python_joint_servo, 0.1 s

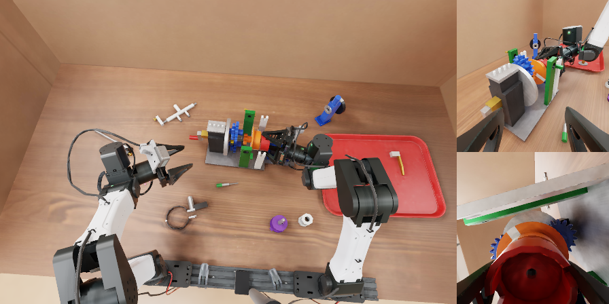R joints 8 127 50 67 -62 96, 422 -45 92, 35 93 -8, -27 2 -96, 63. L joints 20 79 32 7 76 39, 308 191 181, 51 -85 -14, -86 -51 1, 60. Camera 36 57 868, 40 1 -92, 7 -100 2
right.servo_j([0.137, 2.224, 0.879, 1.174, -1.077, 1.681])
right.gripper.move(0.063)
left.servo_j([0.341, 1.385, 0.561, 0.121, 1.332, 0.686])
left.gripper.move(0.060)

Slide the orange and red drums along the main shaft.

right.servo_j([0.177, 2.259, 0.922, 1.170, -1.081, 1.684])
right.gripper.move(0.048)
